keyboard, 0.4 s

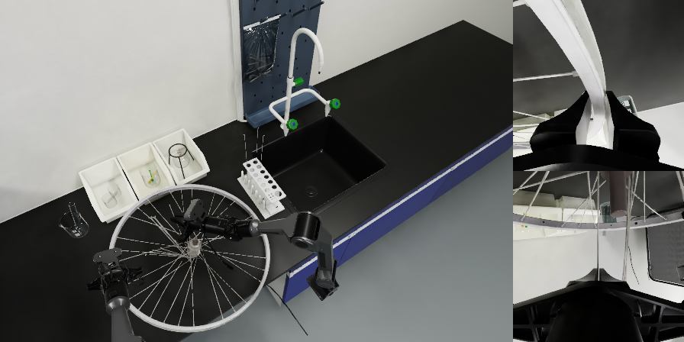R -284 1025 593, -95 16 28, -30 -13 -94, 2. L -477 1102 418, -40 79 46, -88 -19 -44, 14. Camera 1235, 0 79 62, 100 0 0

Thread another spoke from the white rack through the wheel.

R> a2 f6 l1 x2 L> x5
